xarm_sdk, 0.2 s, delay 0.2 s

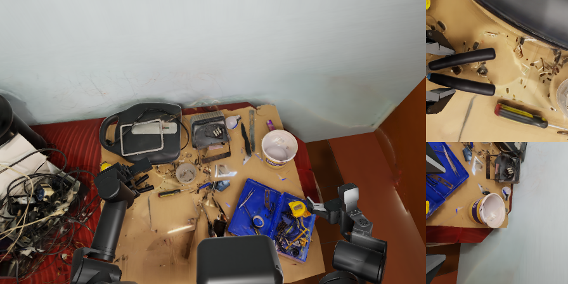R 355 -331 254, 79 22 -58, 26 -97 -1, 107. L 468 354 38, 7 -12 -99, -89 -45 -1, 51. Camera 43 43 1292, 45 -2 -89, -4 -100 0
right.set_servo_cartesian([354.6, -330.7, 254.5, -178.9, -54.6, 14.3])
right.set_gripper_position(850)
left.set_servo_cartesian([468.5, 354.2, 37.9, -179.5, -8.1, -63.3])
left.set_gripper_position(405)

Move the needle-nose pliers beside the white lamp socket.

left.set_servo_cartesian([471.0, 355.8, 16.6, -180.0, -7.7, -63.4])
left.set_gripper_position(524)
